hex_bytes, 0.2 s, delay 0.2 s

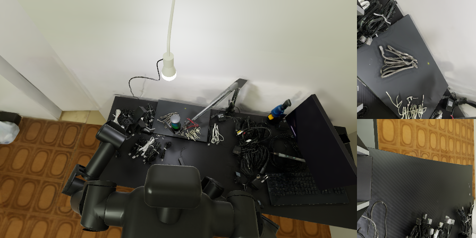R -34 1218 150, -70 70 12, 16 -1 99, 64. L -147 1105 474, 54 71 45, 64 0 -77, 107. Camera 1261, 2 91 41, 100 -2 0

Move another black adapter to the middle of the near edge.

7B97FC848800800800BAC80080080080080080000A
